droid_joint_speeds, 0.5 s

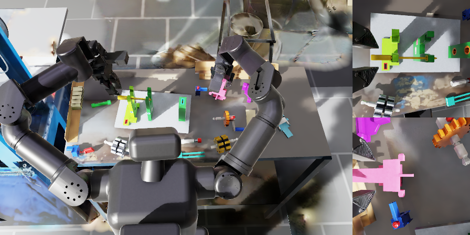R joints 54 -145 -39 -69 0 -40 53, 576 -299 112, 23 -9 -97, 40 92 1, 50. L joints -127 51 -106 -106 40 46 -79, 453 170 234, -3 -26 -96, -99 12 0, 32. Camera -323 -65 1276, 52 -1 -85, -2 -100 0

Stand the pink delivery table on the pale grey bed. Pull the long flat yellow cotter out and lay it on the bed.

[0.09, -0.04, 0.00, 0.08, 0.05, 0.00, -0.08, 0.52, 0.05, -0.01, -0.01, -0.04, 0.01, 0.05, 0.09, 0.69]
